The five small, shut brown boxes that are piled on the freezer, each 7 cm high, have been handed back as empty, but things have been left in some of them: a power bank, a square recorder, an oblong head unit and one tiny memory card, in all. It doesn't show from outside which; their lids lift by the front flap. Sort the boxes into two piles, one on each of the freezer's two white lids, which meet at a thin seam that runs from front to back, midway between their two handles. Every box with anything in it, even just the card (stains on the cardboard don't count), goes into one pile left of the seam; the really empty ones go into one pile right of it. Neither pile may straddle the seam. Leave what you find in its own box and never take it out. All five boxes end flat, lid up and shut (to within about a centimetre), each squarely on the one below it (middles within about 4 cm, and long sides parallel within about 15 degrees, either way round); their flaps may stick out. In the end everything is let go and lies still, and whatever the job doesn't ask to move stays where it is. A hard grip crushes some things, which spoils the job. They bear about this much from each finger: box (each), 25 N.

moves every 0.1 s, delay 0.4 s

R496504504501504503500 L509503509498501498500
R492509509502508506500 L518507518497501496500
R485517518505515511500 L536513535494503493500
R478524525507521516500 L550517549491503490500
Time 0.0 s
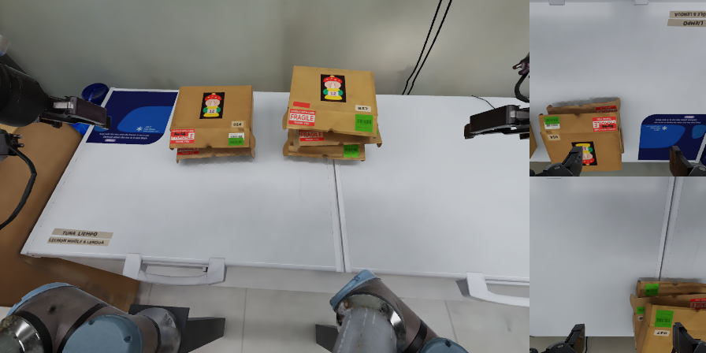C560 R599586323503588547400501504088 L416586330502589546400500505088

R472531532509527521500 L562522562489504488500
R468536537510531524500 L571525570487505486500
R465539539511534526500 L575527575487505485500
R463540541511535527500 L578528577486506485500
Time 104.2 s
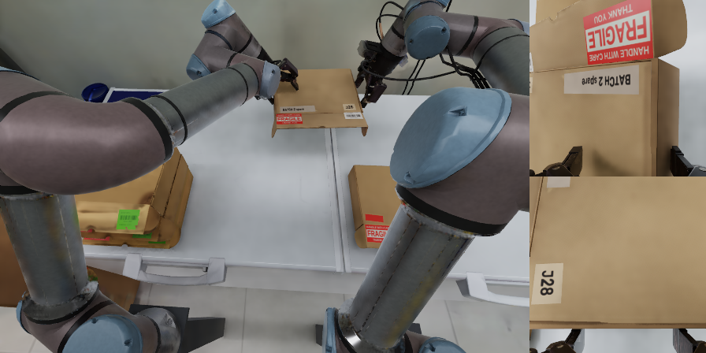C560 R576644407475597499498501600088 L519640406558581501419558497088

R563498425 L564494430
R559498421 L560494426501502499500
R555498418500502500500 L556494423
R552498416 L553494421
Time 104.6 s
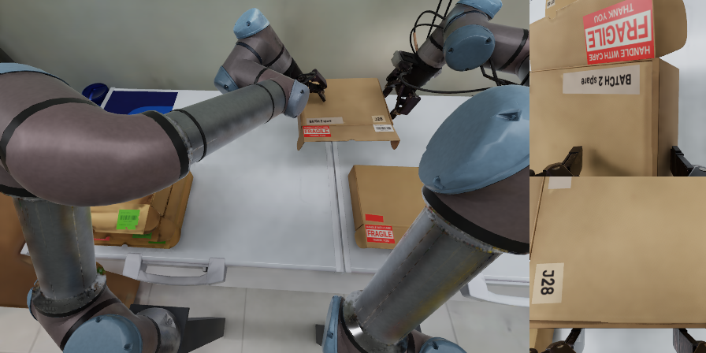C560 R595644394474597499500501600088 L538641393558581500419558499088

R549499415 L550494420501502499500
R548499414 L549494419
R548499414500502500500 L549495419
R548500413 L549496419500502499500
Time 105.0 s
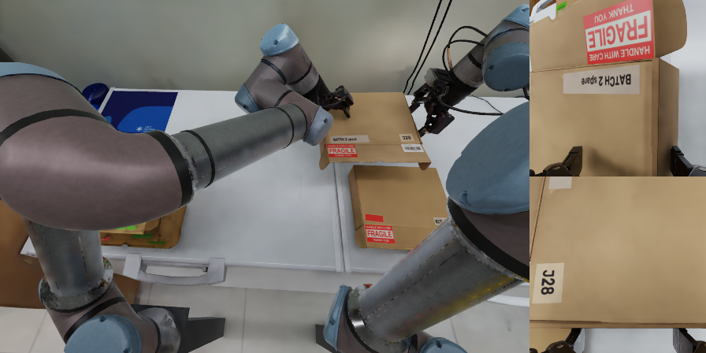C560 R611644376474597500501500600088 L554640376558581499419558500088

R547504415 L548499421
R546507416 L547503422
R537514430500501500500 L538510436
R529520444 L530516449501501500500
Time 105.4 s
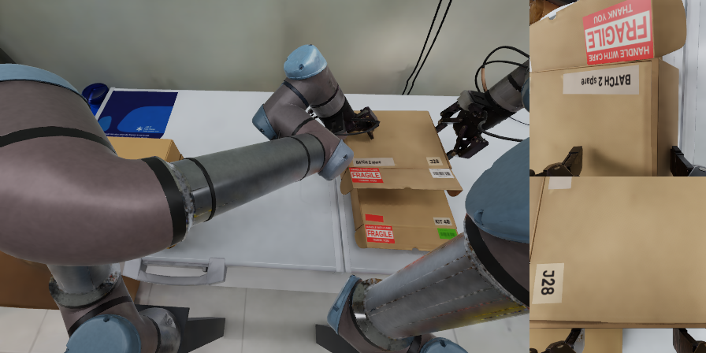C560 R623644356474597500502500600088 L566640357558581499419558501088

R519527463 L519523467
R511533477501501500500 L512529481
R505532487 L506531490
R502531493 L503529496500501499500
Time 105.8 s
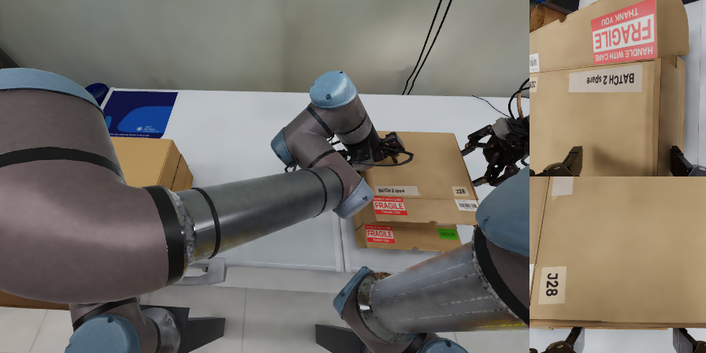C560 R635645337474597500503501600088 L578642339558581498419558502088

R500529496 L501526499
R500526498 L500524500
R500519499 L500517501
R499513499 L500511501
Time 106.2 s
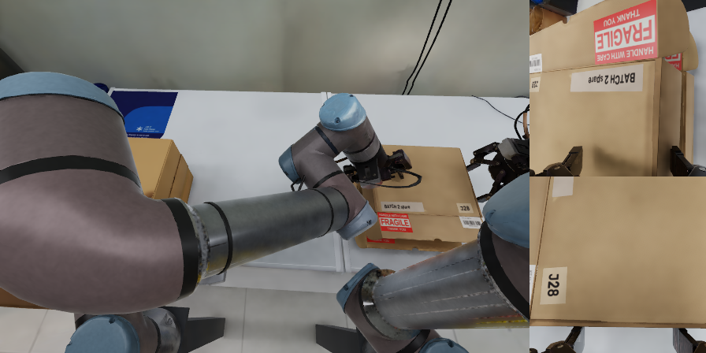C560 R638652331474597501504500600088 L581649332558581498419558503088

R499508499 L499505502
R499504499 L499502502
R499502499 L499500502
L499499502
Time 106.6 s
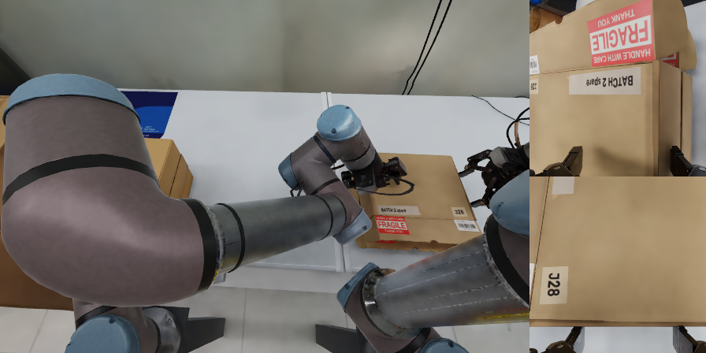C560 R639658330474597501504500600088 L582655332559581497419559503088

L499499502
L500499502
hold
hold
